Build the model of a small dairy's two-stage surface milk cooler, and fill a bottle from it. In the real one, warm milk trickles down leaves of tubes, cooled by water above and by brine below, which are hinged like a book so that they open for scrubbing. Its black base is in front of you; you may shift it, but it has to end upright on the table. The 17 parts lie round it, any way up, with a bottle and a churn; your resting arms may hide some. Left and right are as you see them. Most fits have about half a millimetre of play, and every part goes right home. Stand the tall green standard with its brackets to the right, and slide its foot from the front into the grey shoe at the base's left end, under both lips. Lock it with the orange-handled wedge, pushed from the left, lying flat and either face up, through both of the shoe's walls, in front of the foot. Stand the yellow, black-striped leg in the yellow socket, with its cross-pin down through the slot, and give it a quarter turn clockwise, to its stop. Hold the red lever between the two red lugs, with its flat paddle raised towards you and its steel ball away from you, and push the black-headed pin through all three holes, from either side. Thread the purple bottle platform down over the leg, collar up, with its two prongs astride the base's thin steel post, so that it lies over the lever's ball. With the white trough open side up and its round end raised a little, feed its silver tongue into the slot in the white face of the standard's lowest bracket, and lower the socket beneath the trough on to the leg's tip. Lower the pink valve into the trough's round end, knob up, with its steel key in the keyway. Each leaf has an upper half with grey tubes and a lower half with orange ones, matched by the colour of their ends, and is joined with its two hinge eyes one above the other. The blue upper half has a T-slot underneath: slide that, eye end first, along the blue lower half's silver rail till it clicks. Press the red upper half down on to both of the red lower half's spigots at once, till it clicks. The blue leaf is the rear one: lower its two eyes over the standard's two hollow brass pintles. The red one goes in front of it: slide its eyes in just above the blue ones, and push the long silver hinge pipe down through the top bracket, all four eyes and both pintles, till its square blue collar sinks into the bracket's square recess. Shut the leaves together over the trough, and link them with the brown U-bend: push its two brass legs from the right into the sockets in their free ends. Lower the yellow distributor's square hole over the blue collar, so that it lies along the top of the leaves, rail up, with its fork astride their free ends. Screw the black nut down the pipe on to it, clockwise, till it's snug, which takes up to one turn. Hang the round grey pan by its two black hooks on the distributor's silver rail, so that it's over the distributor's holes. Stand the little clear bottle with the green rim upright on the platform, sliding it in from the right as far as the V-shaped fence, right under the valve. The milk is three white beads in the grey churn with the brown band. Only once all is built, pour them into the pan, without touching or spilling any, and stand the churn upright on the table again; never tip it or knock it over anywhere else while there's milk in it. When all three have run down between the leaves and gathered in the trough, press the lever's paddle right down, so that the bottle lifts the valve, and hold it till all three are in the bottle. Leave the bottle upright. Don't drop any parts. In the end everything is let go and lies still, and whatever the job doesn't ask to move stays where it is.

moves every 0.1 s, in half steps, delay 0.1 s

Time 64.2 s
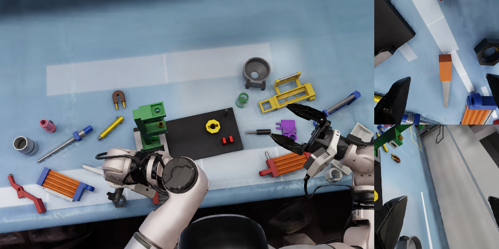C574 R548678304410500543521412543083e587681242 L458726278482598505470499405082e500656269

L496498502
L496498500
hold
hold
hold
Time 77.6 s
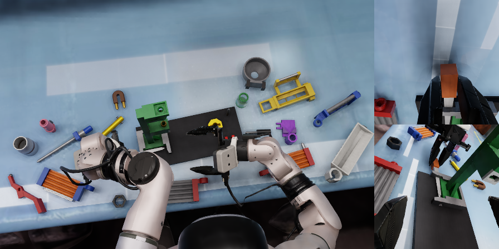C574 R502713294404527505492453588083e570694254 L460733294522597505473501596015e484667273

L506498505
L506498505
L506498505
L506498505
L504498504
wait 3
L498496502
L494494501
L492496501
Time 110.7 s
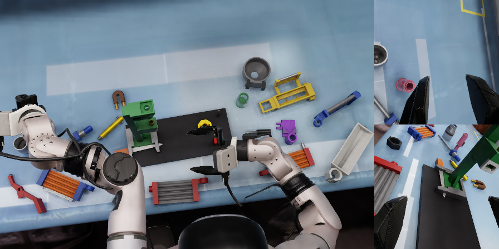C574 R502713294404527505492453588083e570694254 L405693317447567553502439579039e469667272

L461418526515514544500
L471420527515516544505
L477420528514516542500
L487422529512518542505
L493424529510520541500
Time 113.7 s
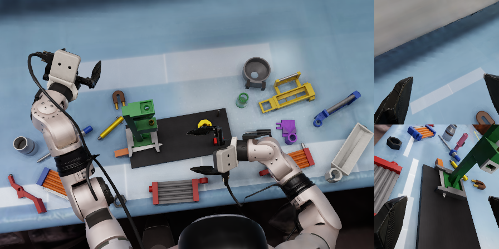C574 R502713294404527505492453588083e570694254 L442687342518546587594517471077e453678262

L509544473481518508506
L505538474485514506500
L505540472483514504500
L506544466481516504500
L501536470483514504500
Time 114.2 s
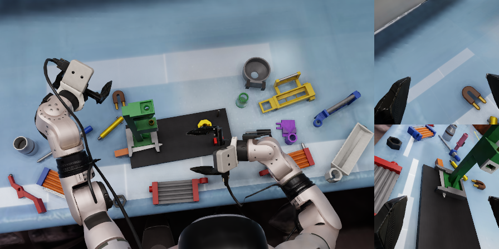C574 R502713294404527505492453588083e570694254 L446699336527561574588516455082e451679260

L500540466481514504500
L500544460479514504500
L498540464482512502500
L496538461482512502500
L497540455478514502500
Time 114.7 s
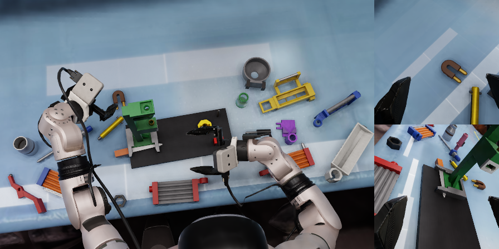C574 R502713294404527505492453588083e570694254 L449711327533575557580509441082e450681258

L495536457480512500500
L494532461484508500500
L494528467486506500500
L493522471488506501500
L492512479492504499500
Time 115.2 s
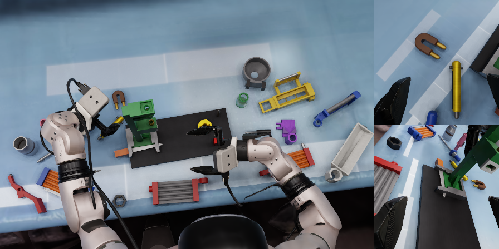C574 R502713294404527505492453588083e570694254 L450721318537584539574499432082e449682257

L492508483494502497500
L493508489
L492506495500498498500
L494506497500498498500e492494497
L496506500e494494497
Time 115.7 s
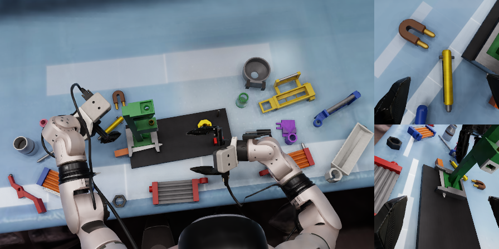C574 R502713294404527505492453588083e570694254 L449726313537587531571495430082e449683256

L502502502503500494500
L504500504502500496500
L501496506
L501490508507498495500
L499486510507496495500
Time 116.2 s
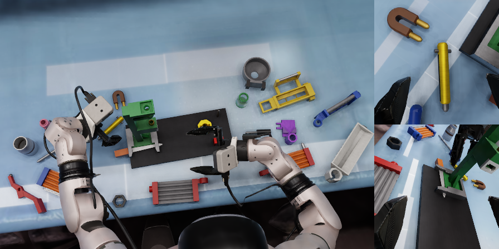C574 R502713294404527505492453588083e570694254 L450729312537589527570493429082e449682256

L499486510509496495500
L499486510507496495500
L499486510509496495500
L497488508506498497500
L499492506
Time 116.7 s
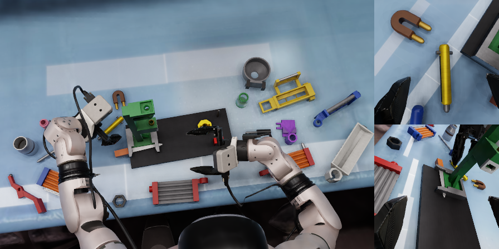C574 R502713294404527505492453588083e570694254 L450728313538588530571493430082e449682256

L498496502
L498496502
hold
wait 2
L500488500493500513500
L502476502487502529500
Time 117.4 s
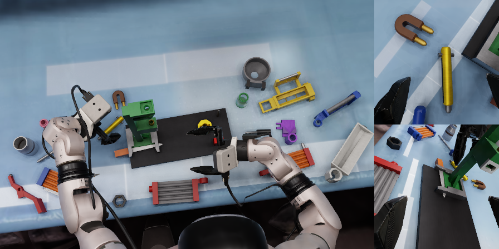C574 R502713294404527505492453588083e570694254 L450727313538587531571494430082e449682256

L502476500484500540500
L503484494485498543500
L505500494489498529500
L504510500494500515500
L502516502497500508500
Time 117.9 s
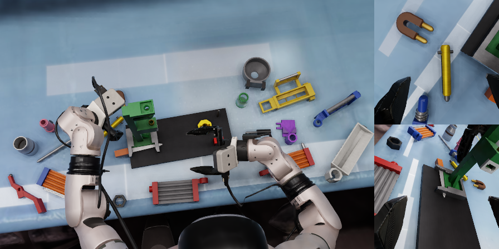C574 R502713294404527505492453588083e570694254 L451723313518596523571503430082e450681259

L500518504497500506500
L502518504499500506500
L500514502
L500508500e498494502
L498506498e496494502
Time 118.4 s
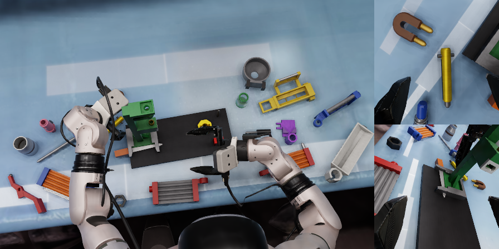C574 R502713294404527505492453588083e570694254 L451726314515596522571505430082e452681259

L504504498
L504500502
hold
hold
hold
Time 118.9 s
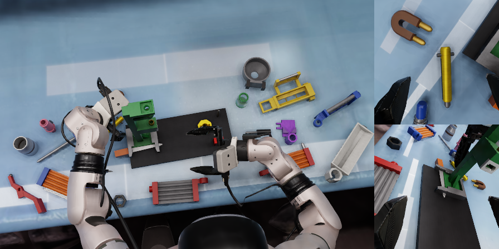C574 R502713294404527505492453588083e570694254 L451727314515596522571505429082e451681259

L502514504500500502460
L503524506500500502460
L503526506500500502463
L501522506500500502482
L501518506500500502493
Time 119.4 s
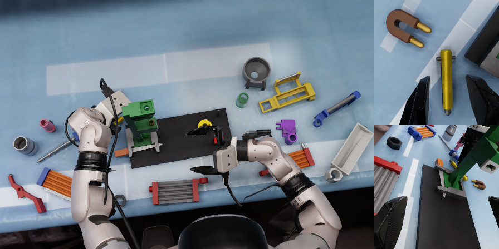C574 R502713294404527505492453588083e570694254 L452730314513597522571506430035e453681260

L502516504
L500516504
L502516504
L504516504
L502510502
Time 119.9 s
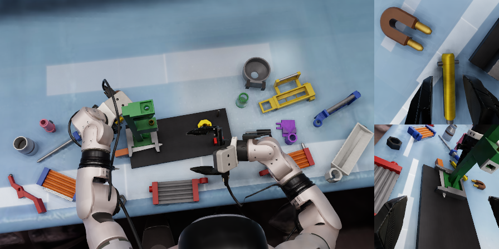C574 R502713294404527505492453588083e570694254 L452734315512597521571507430031e455681262

L502504502
hold
hold
hold
hold
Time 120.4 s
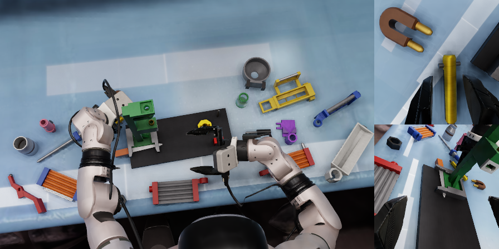C574 R502713294404527505492453588083e570694254 L452734316512597522571507430031e456681262

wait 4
L502502498500500498468
L502502498500500500468
L498500500500500500484
L498500498500500500487
L498502498498500500487
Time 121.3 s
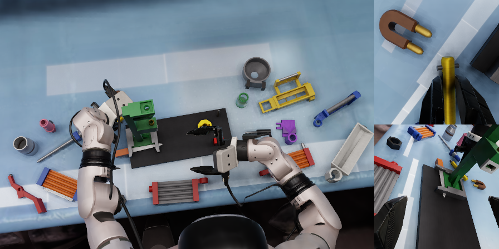C574 R502713294404527505492453588083e570694254 L452734316513597522571507430013e456681262

L498500498500500500487
hold
hold
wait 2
R494494495499506512500 L498476500
R489488489499514524500 L500450500
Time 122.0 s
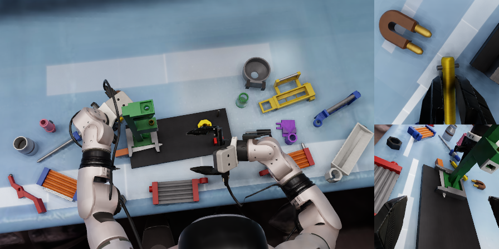C574 R502713294404526506492453588083e570694254 L452734316513597522571506430013e455681262

R489478487501520532500 L498426496503504492490
R493472489504522533500 L497416492506508485490
R495476493503516525500 L498432496506508485490
R499476494503516525495 L505434489507508475490
R501474494503518526495 L500428482508510467490
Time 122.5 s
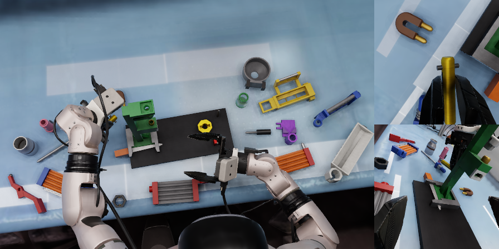C574 R500710292402506519515455588083e570698246 L451722312521596521570500428013e449678259

R501480494502514520500 L497434488509508471490
R505476494502516522495 L502436486510512467490
R509472491501520526500 L498430478508512463490e466464478
R513466487501524532494 L493420473511510457490e463460472
R515462488500526534495 L503422472511508453490
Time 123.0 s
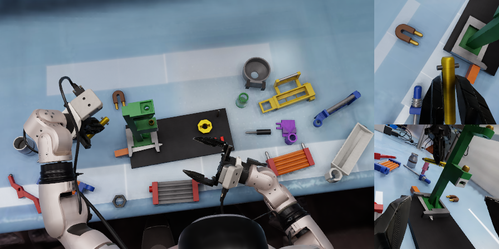C574 R502705290407488534536460585075e568701238 L448708307544587522565487425013e442674254

R518458486502524534493 L517424476513508451490
R520456484502524534495 L515424475515504451490
R522452480502522534493 L522428478515500451490
R523452476502520536494 L528432481515496451490
R525448475504520537495 L536428486519494454490
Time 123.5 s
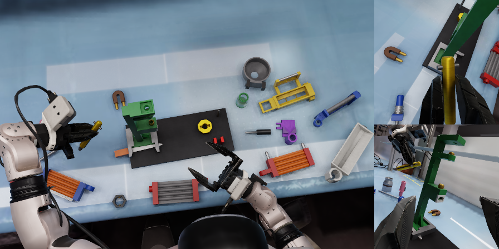C574 R507697288422466552561474575064e565703228 L450695300571566527556471423013e436668246

R527448473504520537500 L535424490523490456490
R529450473506520533500 L541424494525486456490e483496450
R529454475505518531500 L543424495525484458490e486498448
R516470482504510519500 L551424495525484456490
R504484486503502508500 L555424496525486456490
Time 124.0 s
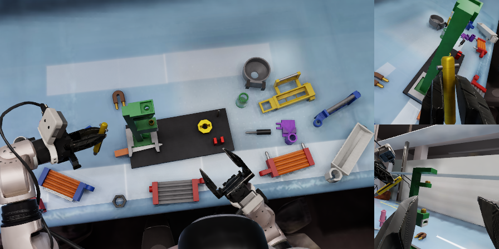C574 R514687285442447562577489563061e562703220 L457685297583538540554461425013e433670236

R497496492 L557424496527486457490
R495498491 L559428494527486457490
R493500491 L565434493527488457490
R493502493 L567438491527492459490
R493500493 L574452488526496463490
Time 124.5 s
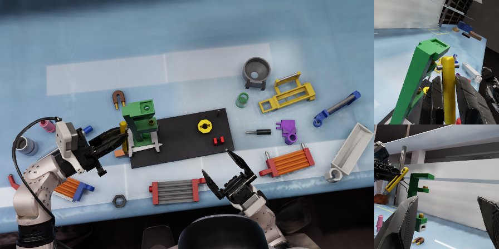C574 R515686284444445562578490562061e561703219 L471675295585505552548454425013e435681228

R495500493 L576464488526500465490
R496500496 L557474490519500474490
L559484490517504478490
L568494489517506478490
L570498489517508478490e559552509
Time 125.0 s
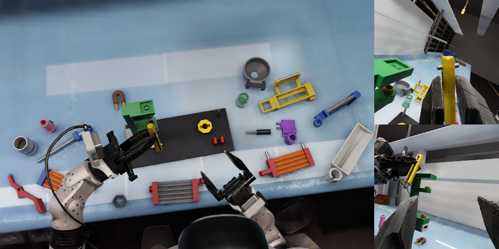C574 R514686283443445561577490562061e561703218 L487670293584477550536455418013e444693227

L563500491516506480490e557544508
L555500492516506484490
L549500491513506487490
L541500492511506489490
L531500495509504491490
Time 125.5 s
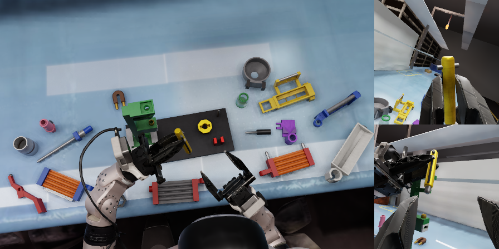C574 R514686283443445561577490562061e561703218 L499671291582460542525459412013e455702228

L525498497507504493490
L521498496505504494490
L519498496505502494490
L518498498505502492490
L518498498505502492490
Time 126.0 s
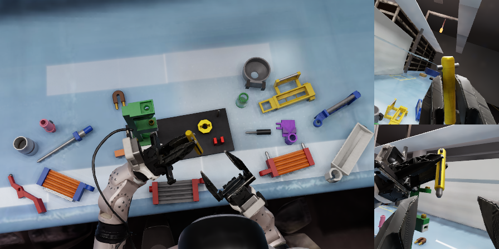C574 R514686283443445561577490562061e561703218 L504671291581455539521461410013e459704229

L519498496505502492490
L513496495505502494490
L506496497
L504496498
L502496498
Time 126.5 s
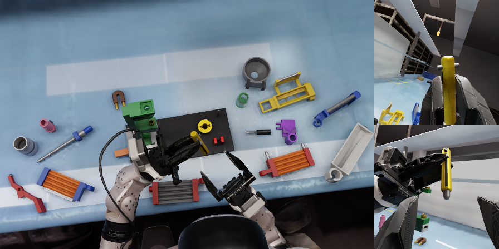C574 R514686283443445561577490562061e561703218 L507672290580452537519462410013e462704229

L502496498
L502494498
L502496498
hold
hold
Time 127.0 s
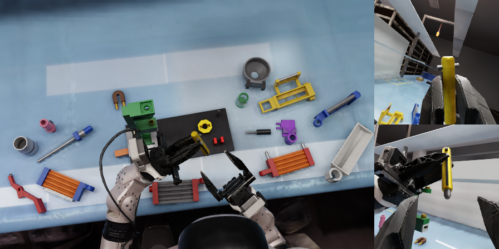C574 R514686283443445561577490562061e561703218 L507671290579452537519462409013e462704229

hold
R488490515502506498470
R477478528504514496470
R472474531505514494483
R479478530505514494500
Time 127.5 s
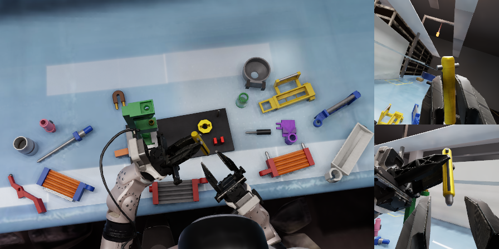C574 R512683286446445563580489559033e558704219 L507671290579451537519462409013e462705229

R483482524503508494500
R483484522
R491490513
R495494508
hold
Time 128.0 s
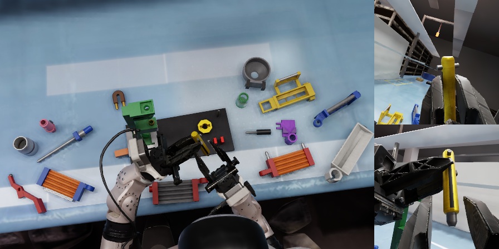C574 R508680290447445565582486555032e554705222 L507671290579451536518462409013e462705229

hold
R500496500
R500496500
R500496500
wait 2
R502500500500500502469
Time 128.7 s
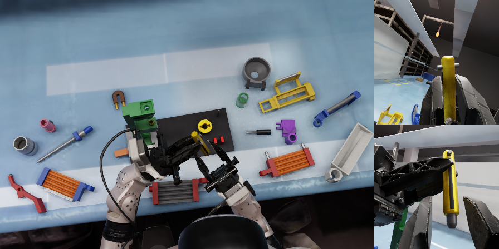C574 R508680290447445565582486555032e554705222 L507671290579451536518462409013e462705229

R502500500500500502469
R500500500500500500483
R498500500500498500487
R500500500500498500488
R500500500500500500488
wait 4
L500500500500500502516
L500500500500500500516
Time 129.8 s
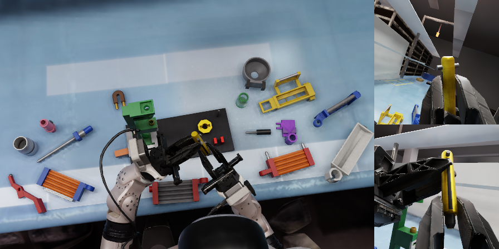C574 R508680290448445565583486555013e554705222 L507671290579451536519462409014e462705229

L500500500500500500512
hold
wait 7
L489508495
L479514490
L473516491
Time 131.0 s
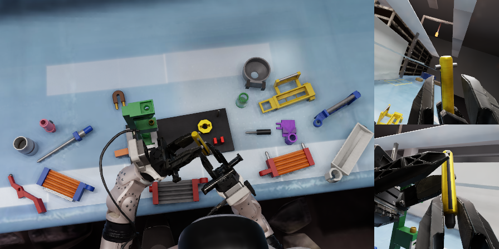C574 R508680290448445565583487555013e554705222 L506672289580451536518463409028e462704229

L479510494
L483508494
L485508494
L483510494
L482510496
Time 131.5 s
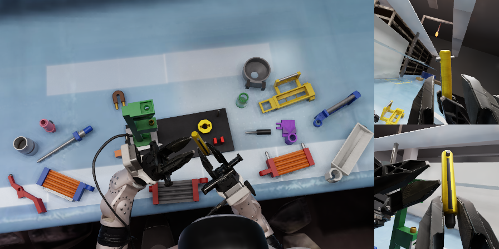C574 R508680290448445565583487555014e554705222 L502674288580451536518463409028e460704226

L482510496
L484508496
L488506497
L494504499
L496502500
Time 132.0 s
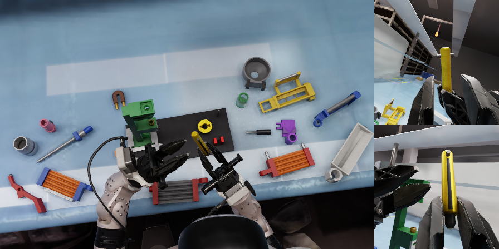C574 R508680290448445565583487555014e554705222 L500675287579451536518463409028e459704224

L496502500
L496502500
L496502500
hold
hold
hold
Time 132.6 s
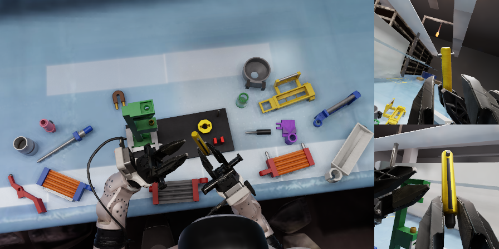C574 R508680290448445565583487555014e554705222 L500675287579451536518463409028e459703224

hold
L487516511493492509500
L474534521484482518500
L461546526477476526500
L457548525477474530500
L451548523479474530500
L447550520479474530500
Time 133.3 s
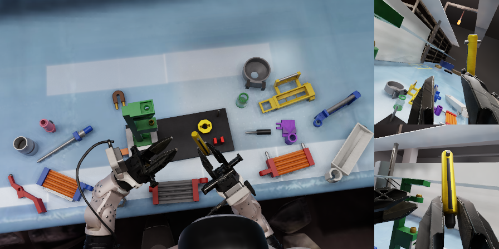C574 R508680290448445565583487555014e554705222 L492684291579469553537454419028e454701220

L444550518479472530500
L440548514478472532500
L436544511480472532510
L431542509480472532510
L427540506480472532511
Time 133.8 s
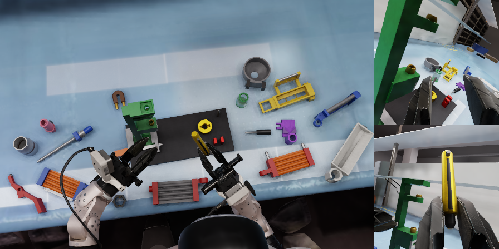C574 R508680290448445565583487555014e554705222 L480695294570497571562453437035e449697215

L423540504480470532506
L420534499480470532509
L416530497480470532506
L412522494482470532509e492484483
L410518492484470532507e494486483
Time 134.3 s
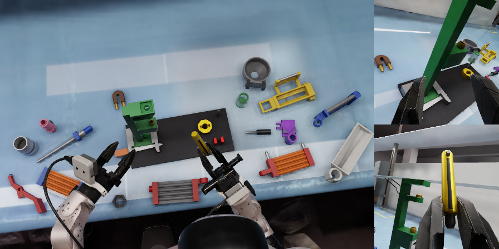C574 R508680290448445565583487555014e554705222 L464703293552524582582460460049e446692210

L436510493489478523500
L435508489489478525506
L423504488487474529506
L437502489489480523500
L435494489491478523507
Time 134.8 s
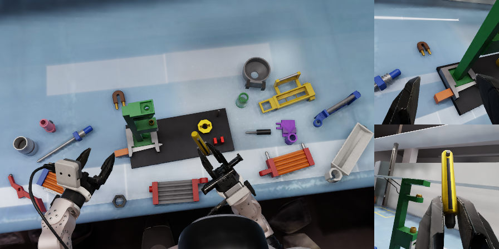C574 R508680290448445565583487555014e554705222 L450706291532540586594473478060e444689207

L423492484491474527506
L437490485491480523500
L435482485493480523507
L426476482491476527507
L435480483493478523500
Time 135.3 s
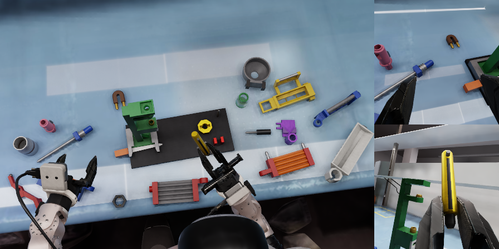C574 R508680290448445565583487555014e554705222 L438705288512550586599488493070e442685205

L437472483493478523506
L430464478493476527506
L440468481493480523500
L440458481495478528505e494490501
L432446478495474532505e491486505
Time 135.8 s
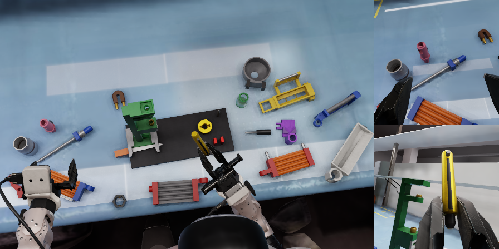C574 R508680290448445565583487555014e554705222 L426700284491556583600504508079e440680204

L428430474494472540500
L431422472493472542500
L442418476495476544500
L448416478495476544500
L462420482497480542500
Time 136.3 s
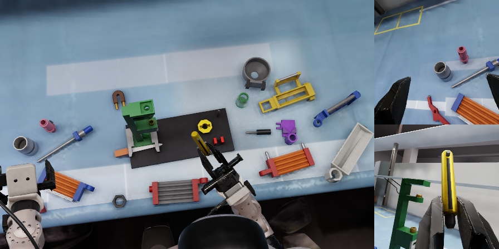C574 R508680290448445565583487555014e554705222 L414686280463553576592533522082e437676206

L471426485498482538500
L479452488499488524500
L483474492501492510500
L485488492502494504500
L487490495502494502500
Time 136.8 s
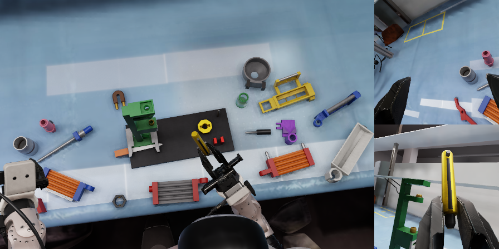C574 R508680290448445565583487555014e554705222 L412676279449546573583549527082e434672209

L487490495502494502500
L486492496502494502500
L488492497
L492494497
L494494499
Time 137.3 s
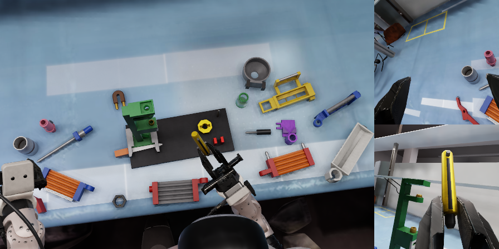C574 R508680290448445565583487555014e554705222 L411676278448546572582550528082e434671209

L496498500
hold
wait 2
R496500500500498498490e502500502
R488496499505496494490e505502511
R478492500511494489490e512502523
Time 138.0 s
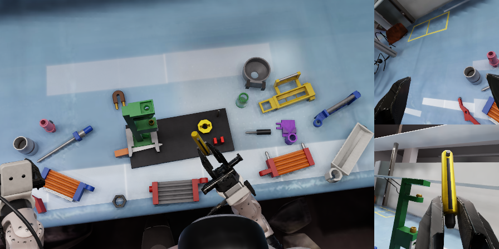C574 R508680290447445565582486555014e555705223 L410675278447545572581550529082e434671209

R464488498518492482490e518502538
R456486497521492476490e521500549
R448486496527492471490e526498557
R446482496536494468490e527492569
R446482496544496465490e528486577
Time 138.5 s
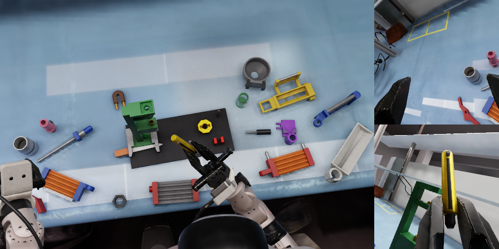C574 R499676290434445551575463556014e559705232 L410675278447545572582550529082e434671209

R452484497551500461490e529476582
R458482499559506460490e531466586
R466474502567510461490e531456588
R473464505576514466490e527444587
R483458508584516471490e525432585
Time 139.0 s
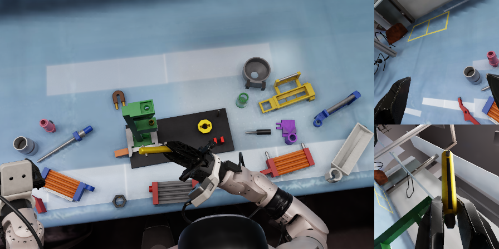C574 R488671288418450527556423529014e565698252 L410675278447545572582550529082e434671209

R491450507591518478490e524422579
R499440506596518482490e523414569
R508432501600516489490e520408557
R515426496603514493490e519404544
R517422488603510497490e519404532
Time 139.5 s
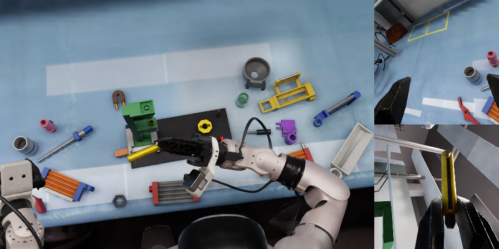C574 R486660287410456500541417463014e570679268 L410675278447545572582550529082e434671209

R522422480603506499490e516406520
R525426477599504501490e517410508
R529432473594502502490e516414500
R530438469588498504490e515422492
R530446469582498503490e514432485
